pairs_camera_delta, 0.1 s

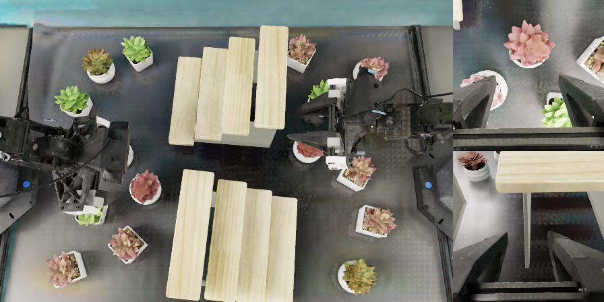R 122 -47 726, -93 3 38, 9 -95 29, 37. L -191 43 700, 39 28 88, -4 96 -29, 61. Camera 811, 2 -29 -96

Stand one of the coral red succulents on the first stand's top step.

R: position x=+0 y=+0 z=-1 rotation rx=+0.3 ry=-0.3 rz=-0.4 grip=-1 | L: position x=+3 y=+1 z=+3 rotation rx=-0.4 ry=+0.0 rz=-0.5
